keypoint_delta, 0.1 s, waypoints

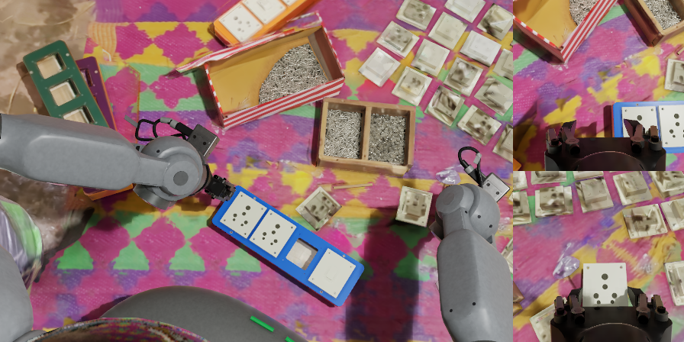R 423 1257 324, 30 91 27, 70 -2 -72, 64. L -83 1186 361, 15 96 23, 83 0 -55, 70. Camera 1304, 0 95 31, 100 0 0

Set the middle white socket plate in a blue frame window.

R492459500516500484479502520 L500499501497500502505500497
